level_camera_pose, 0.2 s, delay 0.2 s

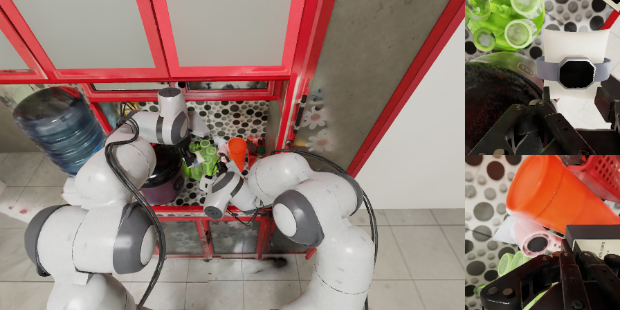R -34 923 685, 13 41 90, 47 78 -42, 4. L -204 795 623, -1 100 0, 50 0 -86, 53. Camera 1075, -1 78 63, 100 1 0
R491731421513541590547578458004 L449699406499600500550500414053

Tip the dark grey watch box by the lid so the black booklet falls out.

R491734423523537590574553459000 L449699406499600500550500414014
